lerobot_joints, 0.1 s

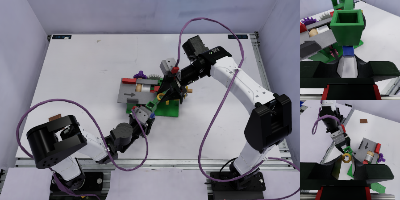R joints 27 98 88 -61 -67 -72, 254 -18 244, -32 88 -36, 94 34 1, 30. L joints -60 92 15 65 -23 -2, 243 24 88, 79 -59 -20, -60 -80 -2, 30. Camera -155 3 955, 48 2 -88, 0 -100 -2
{"right_j1.pos": 26.7, "right_j2.pos": 98.1, "right_j3.pos": 88.2, "right_j4.pos": -61.4, "right_j5.pos": -67.4, "right_j6.pos": -71.7, "right_grip.pos": 36, "left_j1.pos": -60.2, "left_j2.pos": 92.2, "left_j3.pos": 15.1, "left_j4.pos": 65.4, "left_j5.pos": -23.1, "left_j6.pos": -2.4, "left_grip.pos": 36}

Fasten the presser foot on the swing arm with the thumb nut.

{"right_j1.pos": 26.7, "right_j2.pos": 98.1, "right_j3.pos": 88.2, "right_j4.pos": -61.4, "right_j5.pos": -67.4, "right_j6.pos": -71.7, "right_grip.pos": 0, "left_j1.pos": -60.4, "left_j2.pos": 92.2, "left_j3.pos": 15.4, "left_j4.pos": 65.3, "left_j5.pos": -23.2, "left_j6.pos": -2.6, "left_grip.pos": 0}
